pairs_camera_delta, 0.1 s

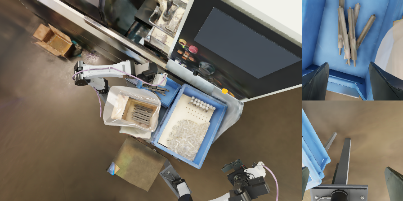R 416 366 952, 36 -17 92, 62 78 -9, 87. L 14 -104 1130, 60 28 74, -28 95 -14, 46. Camera 1299, 0 -14 -99

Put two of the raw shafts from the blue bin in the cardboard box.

L: position x=+9 y=+11 z=-2 rotation rx=-0.9 ry=+1.9 rz=+3.7 grip=-1
